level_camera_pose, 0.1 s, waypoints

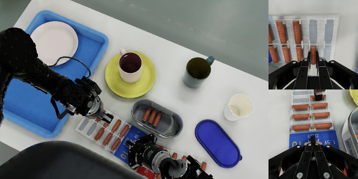R -13 983 147, -57 70 43, 61 0 80, 0. L -118 981 244, 10 99 3, -84 7 54, 13. Camera 1000, 0 95 33, 100 0 0
R497746287443570543561500580000 L470745311510599503416507554013

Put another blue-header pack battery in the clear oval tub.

R498747286444570544561500579000 L471743312511599503416508554000
